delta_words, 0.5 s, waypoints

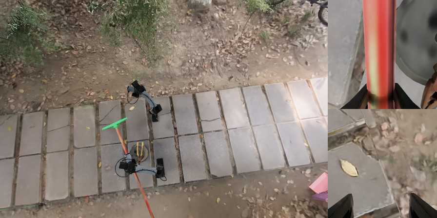R -319 1616 607, -49 87 11, 22 0 97, 57. L -329 1647 -98, -23 96 17, 89 14 43, 24. Camera 1891, 0 97 26, 100 0 0

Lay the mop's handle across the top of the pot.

R right 0 tipaway 0 open 1 L right 11 down 8 away 69 tipaway 1 cw 14 tipright 3 close 24
